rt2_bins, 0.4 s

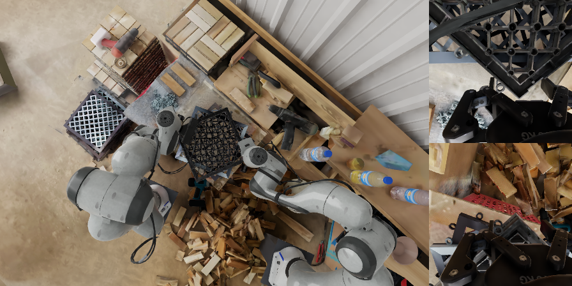R 381 38 29, -1 1 -100, -100 -4 1, 82. L 368 418 28, -1 0 -100, -100 -4 1, 82. Camera 283 176 1282, 8 3 -100, 41 -91 0

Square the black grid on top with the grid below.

0 122 131 128 129 129 121 19 134 125 128 128 128 121 17
